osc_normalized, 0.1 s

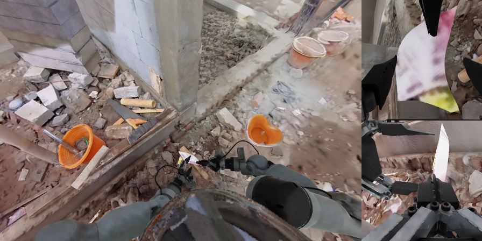R 272 -266 334, 74 60 -32, 45 -78 -43, 2. L 299 -241 330, 30 -87 -39, -42 24 -87, 77. Camera 112 0 1235, 39 -36 -85, -67 -74 0

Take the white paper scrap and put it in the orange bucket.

[0.003, 0.001, 0.001, 0.000, 0.000, 0.000, 1.00, 0.000, 0.000, 0.000, 0.000, 0.000, 0.000, 0.11]
